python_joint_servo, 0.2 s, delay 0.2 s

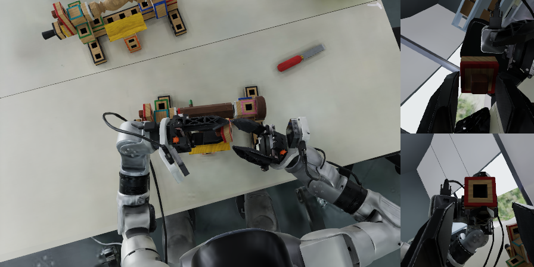R joints -6 -61 29 -34 85 -21 34, 226 -55 238, 43 77 47, 87 -23 -43, 52. L joints -42 16 -8 6 -16 -42 -71, 238 -32 254, -14 -96 22, -46 -13 -88, 31. Camera 146 32 834, 16 -4 -99, -22 -98 0
right.servo_j([-0.097, -1.060, 0.502, -0.588, 1.488, -0.362, 0.592])
right.gripper.move(0.052)
left.servo_j([-0.735, 0.283, -0.140, 0.113, -0.281, -0.741, -1.248])
left.gripper.move(0.031)

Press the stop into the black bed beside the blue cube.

right.servo_j([-0.167, -1.023, 0.529, -0.597, 1.470, -0.330, 0.524])
right.gripper.move(0.051)
left.gripper.move(0.000)
